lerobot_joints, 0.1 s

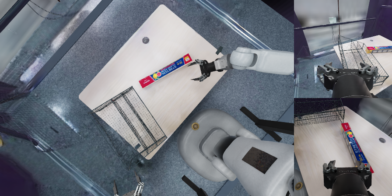R joints -32 27 -11 108 38 -41 -28, 488 -180 93, 42 47 -78, 81 -59 8, 76. L joints 130 -27 -105 -115 -65 34 31, 418 433 287, 75 -33 -57, -41 -91 -1, 101. Camera 547 120 1168, 3 -3 -100, -75 -66 0
{"right_j1.pos": -31.6, "right_j2.pos": 26.6, "right_j3.pos": -11.1, "right_j4.pos": 107.7, "right_j5.pos": 38.2, "right_j6.pos": -41.4, "right_j7.pos": -28.3, "right_grip.pos": 76, "left_j1.pos": 130.4, "left_j2.pos": -27.4, "left_j3.pos": -105.1, "left_j4.pos": -114.9, "left_j5.pos": -65.1, "left_j6.pos": 34.3, "left_j7.pos": 31.4, "left_grip.pos": 100}

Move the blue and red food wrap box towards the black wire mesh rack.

{"right_j1.pos": -2.9, "right_j2.pos": 39.5, "right_j3.pos": -34.3, "right_j4.pos": 88.4, "right_j5.pos": 25.9, "right_j6.pos": -40.3, "right_j7.pos": -46.1, "right_grip.pos": 76, "left_j1.pos": 130.4, "left_j2.pos": -27.4, "left_j3.pos": -105.1, "left_j4.pos": -114.9, "left_j5.pos": -65.1, "left_j6.pos": 34.3, "left_j7.pos": 31.4, "left_grip.pos": 100}
